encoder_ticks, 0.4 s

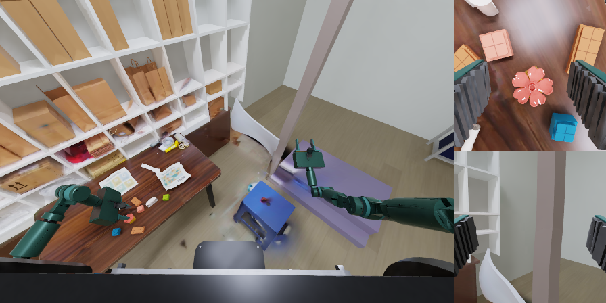R joints -71 75 114 -11 -9 -76 12, 677 -452 244, 94 0 33, 0 -100 1, 80. L joints 92 70 -99 -95 -32 90 63, 304 535 97, 6 -21 -98, -95 -30 1, 53. Torso joints 11. Base. Camera 61 1 891, 64 1 -77, 1 -100 -1
1243,2903,3339,1917,1942,1188,2182,80,3089,2847,925,972,1679,3077,2767,53,11,0,0,2048

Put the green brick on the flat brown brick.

1243,2903,3339,1917,1942,1188,2182,80,3057,2861,928,1013,1679,3070,2787,52,11,0,0,2050
